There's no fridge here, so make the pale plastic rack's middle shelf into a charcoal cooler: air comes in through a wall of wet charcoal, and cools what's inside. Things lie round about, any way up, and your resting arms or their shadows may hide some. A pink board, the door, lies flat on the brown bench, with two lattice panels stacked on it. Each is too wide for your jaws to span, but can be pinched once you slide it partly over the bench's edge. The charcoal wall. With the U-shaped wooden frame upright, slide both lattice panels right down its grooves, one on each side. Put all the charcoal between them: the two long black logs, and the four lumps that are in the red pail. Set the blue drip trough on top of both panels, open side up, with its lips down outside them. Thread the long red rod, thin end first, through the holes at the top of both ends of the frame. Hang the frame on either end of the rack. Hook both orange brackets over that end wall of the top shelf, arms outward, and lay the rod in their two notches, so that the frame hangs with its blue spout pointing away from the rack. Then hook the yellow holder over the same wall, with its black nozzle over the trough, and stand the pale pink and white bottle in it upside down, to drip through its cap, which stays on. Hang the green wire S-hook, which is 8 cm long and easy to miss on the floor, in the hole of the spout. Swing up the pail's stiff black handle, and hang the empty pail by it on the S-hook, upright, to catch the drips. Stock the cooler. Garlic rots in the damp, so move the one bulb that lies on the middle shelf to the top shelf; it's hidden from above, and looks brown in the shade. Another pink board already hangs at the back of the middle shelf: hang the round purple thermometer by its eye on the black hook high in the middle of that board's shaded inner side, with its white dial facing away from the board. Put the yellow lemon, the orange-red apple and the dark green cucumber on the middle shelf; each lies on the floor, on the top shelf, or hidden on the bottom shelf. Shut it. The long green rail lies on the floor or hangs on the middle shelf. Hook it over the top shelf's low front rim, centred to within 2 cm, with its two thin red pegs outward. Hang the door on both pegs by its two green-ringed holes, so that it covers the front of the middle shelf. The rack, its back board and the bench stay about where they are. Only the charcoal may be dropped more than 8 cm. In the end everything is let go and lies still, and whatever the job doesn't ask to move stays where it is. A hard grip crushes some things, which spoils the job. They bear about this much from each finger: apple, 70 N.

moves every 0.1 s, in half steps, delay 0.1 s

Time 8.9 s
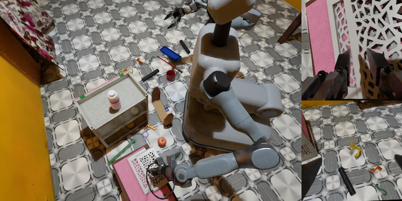C560 R528712533419556484479497598102e668684502 L498789284441579515579553530024e620685287

L528504515497504514500
L525502513497504514500
L528502512498504517500
L532504512497504519500
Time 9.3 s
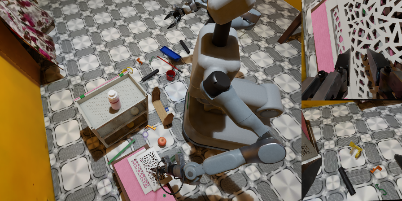C560 R528712533419556484479497598102e668684502 L503788286432571515572564526024e629686294

L531506509496504516500
L531506509497502514500
L529504508496502516500
L532506507496504516500
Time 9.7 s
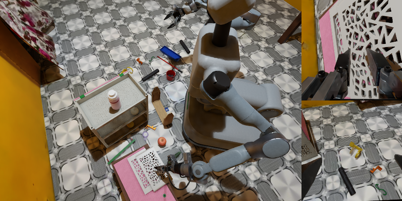C560 R528712533419556484479497598102e668684502 L509788288423562515564574521024e635687301

L528506507497504514500
L526506506499502515500
L528506507498502517500
L530508507495504518500e508502511
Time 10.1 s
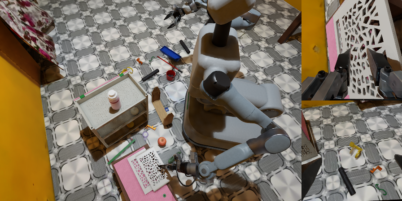C560 R528712533419556484479497598102e668684502 L514788290417553516555582517024e639689306

L528506507496504516500e502496501
L531510509497504514500
L532510507498504517500
L530512507497504519500e496510500
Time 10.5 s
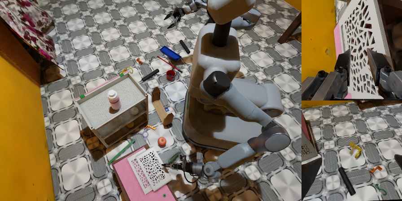C560 R528712533419556484479497598102e668684502 L520787292411541518543589512024e641690308

L523510503497502514500e489500486
L523516507496504512500
L523514507496504516500
L522516505497502519500
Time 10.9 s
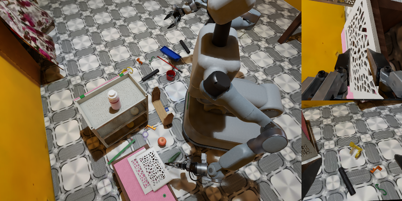C560 R528712533419556484479497598102e668684502 L524788293407530520532595508024e639692308

L521516504497502514500e480516486
L515518501496502512500e475514478
L513518505496504512500
L513520502498504513500
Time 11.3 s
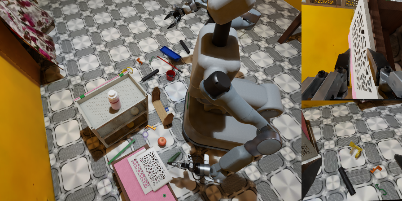C560 R528712533419556484479497598102e668684502 L527790294404519521521598505024e636697307

L509518500498502513500
L509518500497502510500
L506512501496502507500e482516491
L504514500497500505500e482514491
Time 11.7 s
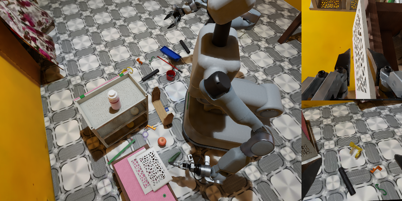C560 R528712533419556484479497598102e668684502 L529792295403512523513599503024e633703308

L500512500499502506500
L500514500499502506500
L499514497497502505500
L500514500497502505500
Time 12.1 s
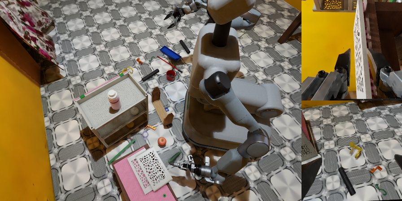C560 R528712533419556484479497598102e668684502 L529794295403507524508600501024e630707307

L500512500499502506500
L500512500499502506500
L498514499497502505500
L499514497497502505500
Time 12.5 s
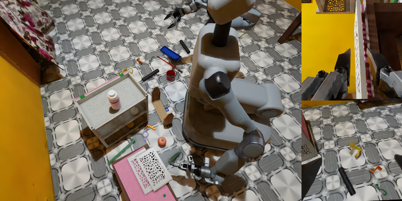C560 R528712533419556484479497598102e668684502 L530795295403503525503600500024e627712308

L499512497499502506500
L498512499e487526512
L498508499e495516511
L498502495
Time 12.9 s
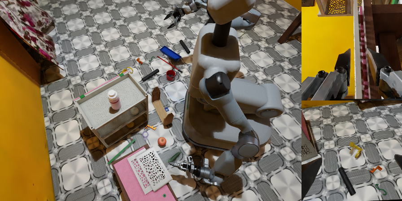C560 R528712533419556484479497598102e668684502 L530797295403501526501600500024e624715309

L499500497
L498500499
hold
L487500503
L475500505
